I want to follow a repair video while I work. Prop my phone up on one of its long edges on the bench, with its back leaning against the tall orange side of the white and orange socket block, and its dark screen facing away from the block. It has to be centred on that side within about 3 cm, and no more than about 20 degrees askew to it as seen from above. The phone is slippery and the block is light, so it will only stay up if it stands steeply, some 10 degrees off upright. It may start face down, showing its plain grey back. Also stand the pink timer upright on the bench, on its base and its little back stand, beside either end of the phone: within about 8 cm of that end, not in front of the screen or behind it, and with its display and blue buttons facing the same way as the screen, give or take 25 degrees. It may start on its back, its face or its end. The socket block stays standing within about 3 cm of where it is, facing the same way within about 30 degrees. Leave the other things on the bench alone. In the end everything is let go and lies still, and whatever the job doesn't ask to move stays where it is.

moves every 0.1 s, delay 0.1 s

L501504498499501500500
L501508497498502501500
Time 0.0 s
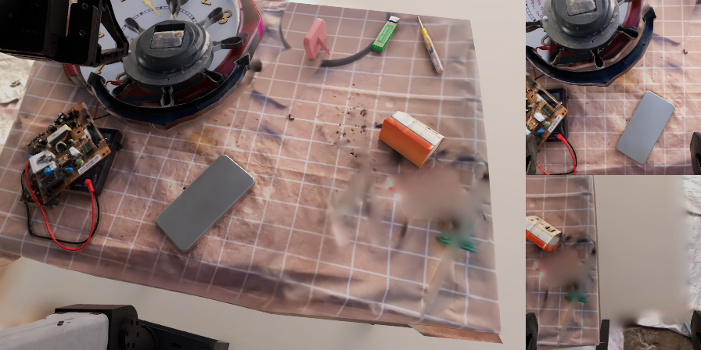C565 R575565290510590543597501477098 L445564319510588547598500479098

L505528489494508503500
L508544482490513506500
L512563474486519508500
L514570471486523510500
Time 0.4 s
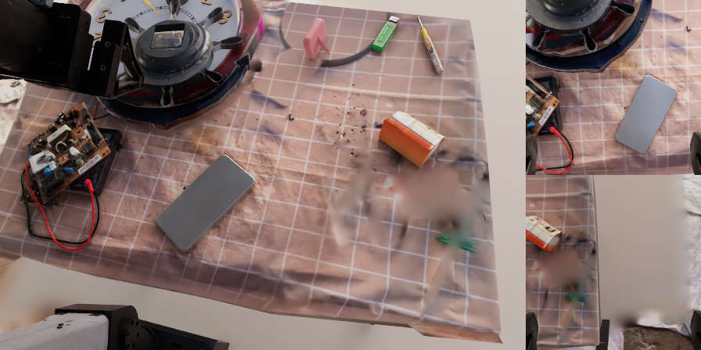C565 R575565290510590543597501477098 L447576315511593536596500472098

L514575470486525511500
L513575471486526511500
L512571475487525510500
L511568478488524510500
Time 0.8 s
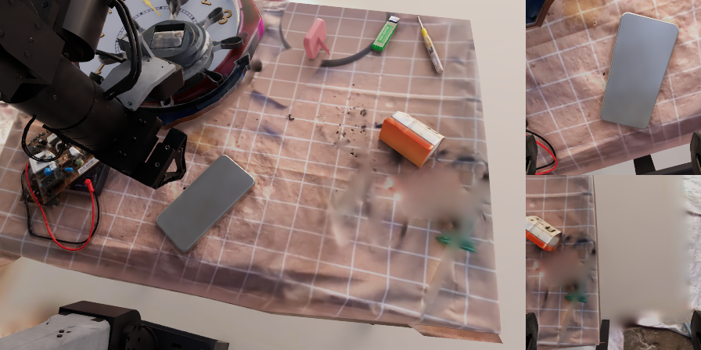C565 R575565290510590543597501477098 L452602303508599513586500449098

L508552485491519508500
L505538491493514506500
L502517498498508503500
L501507500500505502500
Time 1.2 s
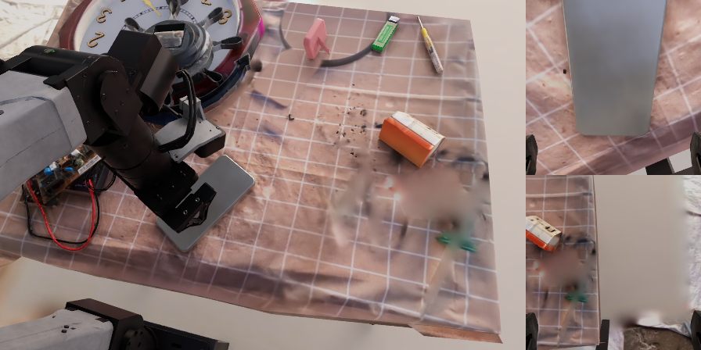C565 R575565290510590543597501477098 L454619297502600501575499434098

L499502498499503502500
L499501496498502502500
L498501494498502502500
L498501494498502502500
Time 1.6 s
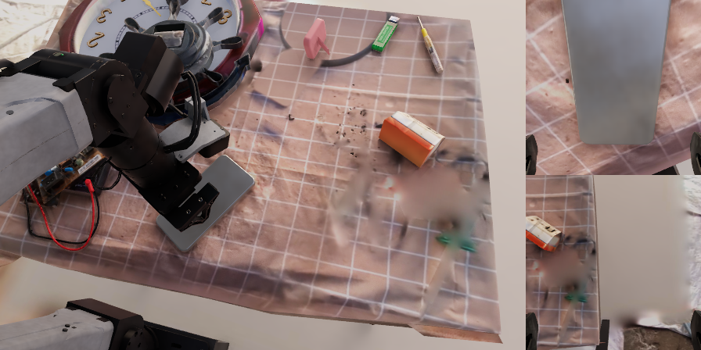C565 R575565290510590543597501477098 L455620298502600503574501433098

L498502494497502502500
L498501494497502501500
L498501493497501501500
L498501493497501501500
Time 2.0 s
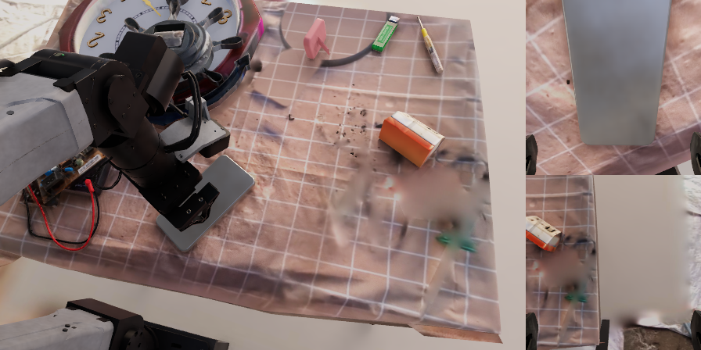C565 R575565290510590543597501477098 L455620298502600503574501432098

L498501493497501502500
L498501493497501502500
L498501493497501501500
L498501493497501501500
L498501493497501501500
L498501493497501501500
L498501493497501502500
L498501493497501502500
L498501494497501501500
L498501494
L498501494
L498501494
L498501494
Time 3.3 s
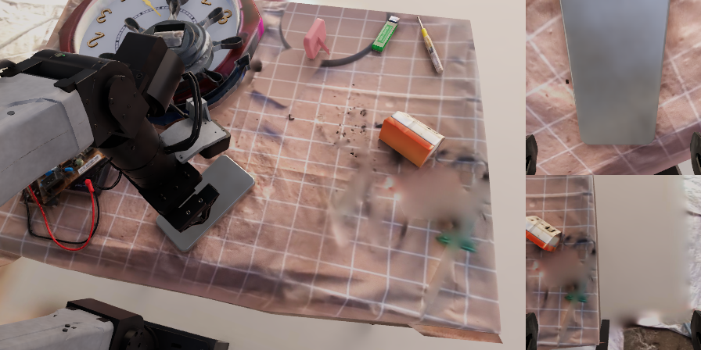C565 R575565290510590543597501477098 L455620298502600503573501431098

L498501494
L498501495
L499500497
hold
hold
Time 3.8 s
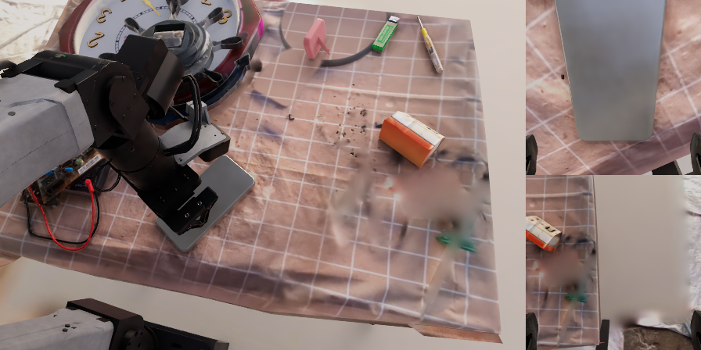C565 R575565290510590543597501477098 L455620297501600501573500431098

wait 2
L498504498
L497507497500499500500
L497515497
L499519500
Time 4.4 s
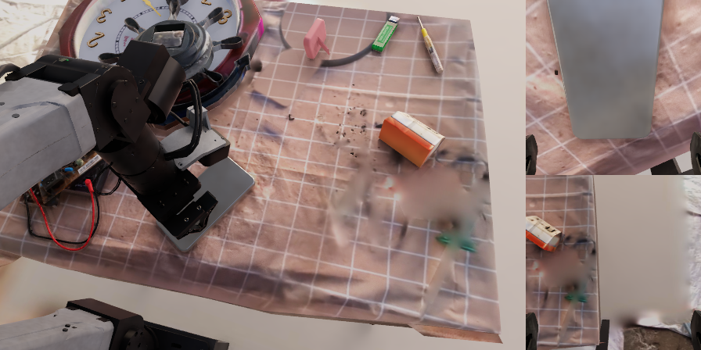C565 R575565290510590543597501477098 L454623295500600498572499431098

L500527504503499499500
L501533507504499499500
R492504500503493497500 L501533509504499499500
R484508501506487494500 L502529511505499499500
